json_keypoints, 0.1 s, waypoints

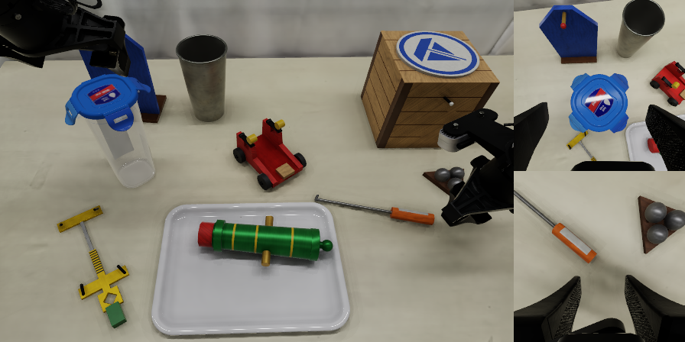R 296 -291 63, 15 7 -99, 47 -88 0, 45. L 384 217 238, 49 -7 -87, -14 -99 0, 99. Camera 20 10 484, 63 -1 -78, 1 -100 2
{"right": {"points": [278.8, -300.2, 181.7, 281.1, -262.8, 63.2, 311.5, -319.8, 63.4]}, "left": {"points": [325.0, 225.7, 342.2, 375.7, 158.3, 238.0, 393.0, 276.4, 238.3]}}

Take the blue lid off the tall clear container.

{"right": {"points": [290.6, -286.1, 176.3, 280.2, -250.3, 57.9, 327.6, -292.9, 58.0]}, "left": {"points": [333.8, 223.3, 307.6, 384.3, 155.3, 203.7, 401.7, 273.5, 203.5]}}
